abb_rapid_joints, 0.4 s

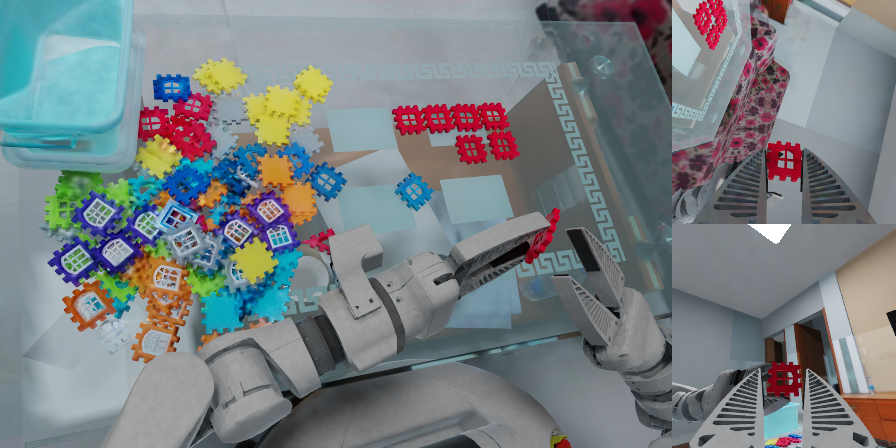R joints -80 -23 -4 -97 45 40 53, 407 -119 245, 64 63 44, 73 -68 -8, 55. L joints 10 59 76 -95 -154 45 -26, 441 -72 243, 21 -97 13, 31 20 93, 45. Camera 364 288 697, 26 -31 -91, -24 -94 25
T_ROB_R: MoveAbsJ [-80.3,-22.6,-3.9,-96.9,45.3,40.5,53.4], vmax, fine, tool0;
T_ROB_R: g_MoveTo 55.1;
T_ROB_L: MoveAbsJ [9.9,58.8,75.7,-94.8,-154.0,44.6,-25.5], vmax, fine, tool0;
T_ROB_L: g_MoveTo 45.1;

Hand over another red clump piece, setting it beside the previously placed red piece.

T_ROB_R: MoveAbsJ [-78.9,-21.4,-4.0,-95.1,45.7,41.3,55.4], vmax, fine, tool0;
T_ROB_R: g_MoveTo 56.7;
T_ROB_L: MoveAbsJ [10.3,58.2,75.6,-94.5,-153.8,44.7,-26.0], vmax, fine, tool0;
T_ROB_L: g_MoveTo 41.9;
